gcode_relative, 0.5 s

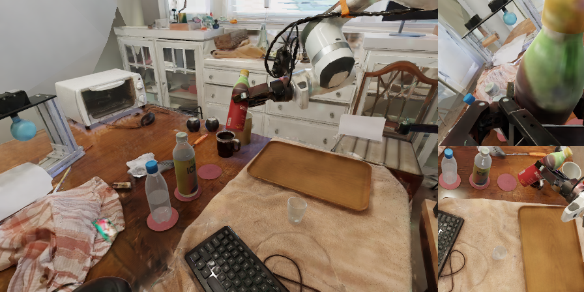R 694 -81 265, 80 56 -22, 34 -72 -60, 57. Camera 378 525 532, 45 -72 -53, -85 -52 -2

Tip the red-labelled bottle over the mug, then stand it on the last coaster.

G91 G1 X36.0 Y9.3 Z-34.0 A16.4 B10.4 C-4.0 S17.1
